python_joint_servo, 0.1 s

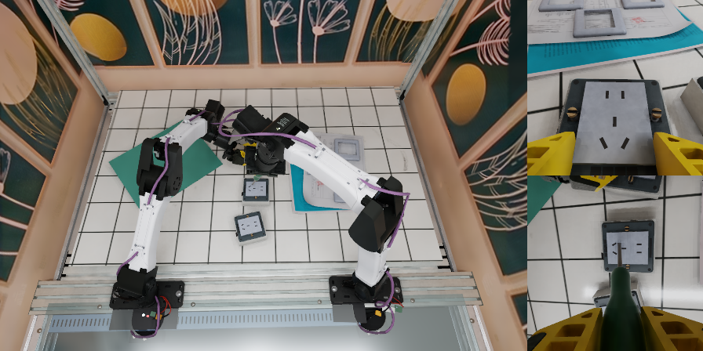R joints 49 106 107 -74 2 49, 285 -16 197, 22 17 -96, -3 -98 -19, 24. L joints -17 148 121 -55 64 81, 440 9 49, -22 -87 -43, -97 24 1, 50. Camera -142 -20 933, 49 -1 -87, -2 -100 0
right.servo_j([0.848, 1.858, 1.862, -1.290, 0.039, 0.856])
right.gripper.move(0.024)
left.servo_j([-0.305, 2.584, 2.113, -0.966, 1.119, 1.414])
left.gripper.move(0.050)

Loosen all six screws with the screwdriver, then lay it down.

right.servo_j([0.848, 1.829, 1.842, -1.295, 0.084, 0.852])
right.gripper.move(0.000)
left.servo_j([-0.304, 2.602, 2.096, -0.987, 1.036, 1.408])
left.gripper.move(0.045)
